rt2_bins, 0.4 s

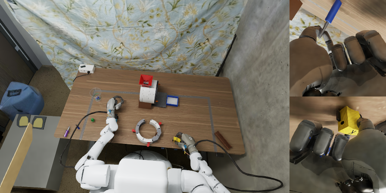R 349 -220 35, 18 47 -86, -94 33 -1, 21, tips -34 -157 232, -32 -188 233, -9 -152 134, 12 -153 130, 32 -157 124. L 663 225 72, 66 -57 -50, 68 74 5, 2, tips -47 161 222, -48 174 224, -23 155 127, -2 156 126, 18 164 119. Camera -106 5 1329, 54 2 -84, 6 -100 1

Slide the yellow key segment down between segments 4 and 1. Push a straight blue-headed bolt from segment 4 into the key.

0 132 133 147 128 128 128 255 128 128 128 128 128 128 128 128 128 128 128 128 128 128 128 125 127 141 138 132 124 255 128 128 128 128 128 128 128 128 128 128 128 128 128 128 128
